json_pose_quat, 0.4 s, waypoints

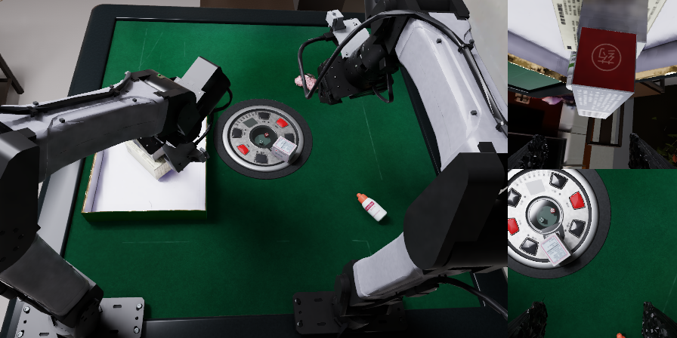R 337 -209 219, 37 11 -92, 30 -95 1, 58. L 334 140 136, 58 45 -68, -70 71 -12, 50. Camera -121 -1 704, 52 -9 -85, -5 -100 7
{"right": {"position": [0.337, -0.209, 0.219], "rotation": [0.026, -0.969, -0.150, -0.195], "gripper": 0.058}, "left": {"position": [0.334, 0.140, 0.136], "rotation": [0.387, -0.371, 0.838, 0.098], "gripper": 0.050}}

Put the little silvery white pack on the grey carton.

{"right": {"position": [0.354, -0.186, 0.175], "rotation": [0.039, -0.929, -0.277, -0.242]}, "left": {"position": [0.329, 0.152, 0.151], "rotation": [0.353, -0.472, 0.807, 0.038], "gripper": 0.049}}
